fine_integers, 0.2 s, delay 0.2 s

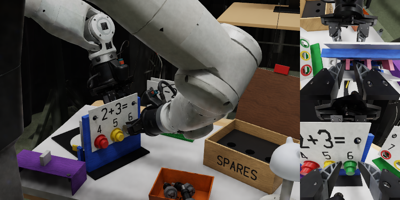R 431 -107 100, 41 79 -46, 89 -46 0, 43. L 449 -67 123, -21 -40 -89, -89 46 0, 19. Camera -434 -465 611, 86 30 -42, 33 -94 0
43063,-10694,9965,-19660,-12048,-11938,4340,44935,-6716,12267,14203,-23241,3328,1910

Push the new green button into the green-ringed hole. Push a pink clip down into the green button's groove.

42319,-12217,9808,-19824,-12056,-11811,4404,45427,-6322,15526,14337,-23265,3335,1902
